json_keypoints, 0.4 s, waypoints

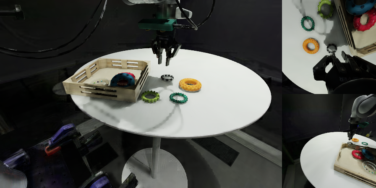R 640 77 77, 0 0 -100, -17 98 0, 34. Camera 167 -317 291, 55 64 -53, 75 -66 -2
{"arm": {"points": [640.2, 76.9, 197.1, 645.2, 50.5, 77.1, 635.8, 103.9, 77.2]}}

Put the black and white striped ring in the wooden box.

{"arm": {"points": [645.3, 78.3, 130.0, 650.1, 52.3, 9.9, 640.8, 105.0, 10.0]}}
